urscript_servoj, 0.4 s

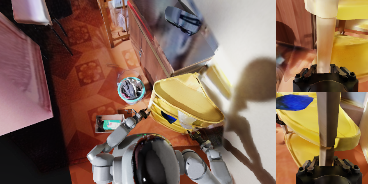R joints -120 52 50 93 31 16 -31, 228 -414 204, 77 35 -54, 41 -91 0, 31. L joints 53 -69 18 -83 -15 20 8, 429 -84 139, 50 -61 -61, -77 -63 0, 31. Camera 78 45 1559, 36 -2 -93, -5 -100 0
servoj([-2.0912, 0.9001, 0.8791, 1.6303, 0.5404, 0.2874, -0.5366]) # right
rq_move(174) # right
servoj([0.9254, -1.2000, 0.3105, -1.4547, -0.2573, 0.3552, 0.1361]) # left
rq_move(174) # left

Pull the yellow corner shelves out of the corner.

servoj([-2.1419, 0.9721, 0.8228, 1.7642, 0.4380, 0.2748, -0.4440]) # right
rq_move(255) # right
servoj([1.0335, -1.0374, 0.2510, -1.5843, -0.3058, 0.2864, 0.1285]) # left
rq_move(255) # left
